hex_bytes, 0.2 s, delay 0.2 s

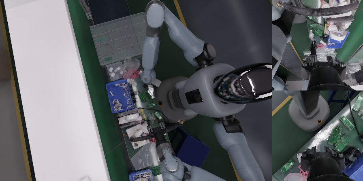R 96 1155 201, 5 100 -3, -46 0 -89, 34. L 95 831 -49, -20 70 68, -96 0 -28, 45. Camera 1200, 0 99 13, 100 0 0

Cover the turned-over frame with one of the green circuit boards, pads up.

8B08D381C7F381F924A8A80080080080080080090E
